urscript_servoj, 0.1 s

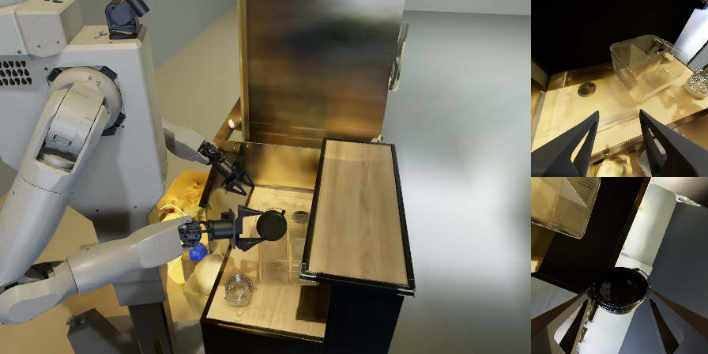R joints 33 -20 20 124 106 -19 10, 407 -119 326, 98 13 -13, 7 37 93, 80. L joints -29 45 -10 -107 25 6 16, 400 267 184, 69 -52 -51, -60 -80 0, 60. Camera 306 -1034 1135, 10 82 -56, 99 -12 0
servoj([0.5705, -0.3566, 0.3477, 2.1561, 1.8417, -0.3239, 0.1779]) # right
rq_move(29) # right
servoj([-0.5127, 0.7862, -0.1714, -1.8693, 0.4423, 0.1130, 0.2798]) # left
rq_move(84) # left

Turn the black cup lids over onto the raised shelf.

servoj([0.5129, -0.3709, 0.3825, 2.1781, 2.0223, -0.3138, 0.3244]) # right
rq_move(37) # right
rq_move(85) # left
